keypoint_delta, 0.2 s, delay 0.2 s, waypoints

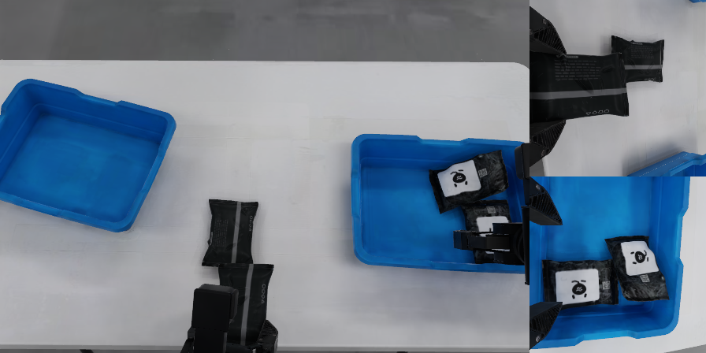R 353 748 285, 7 91 40, 100 -7 -2, 86. L -36 778 158, 16 79 59, 98 -9 -15, 75. Camera 845, 0 89 46, 100 0 0

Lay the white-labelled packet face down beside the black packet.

R503508504514508496521492493 L506504497448511502528498490
